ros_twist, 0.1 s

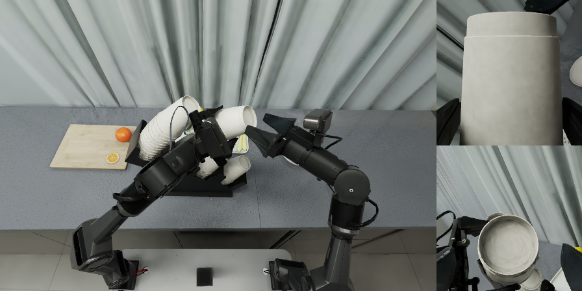R 248 -131 484, 65 76 -2, 69 -60 -40, 85. L 279 -54 441, 78 -60 -18, -52 -46 -72, 80. Camera -82 -27 883, 56 -2 -83, 1 -100 3

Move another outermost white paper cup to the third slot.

right_twist: {linear: {x: 0.000, y: 0.000, z: 0.000}, angular: {x: 0.00, y: 0.00, z: 0.00}}
right_gripper: {position: 0.086}
left_twist: {linear: {x: 0.000, y: 0.000, z: 0.000}, angular: {x: 0.00, y: 0.00, z: 0.00}}
left_gripper: {position: 0.073}
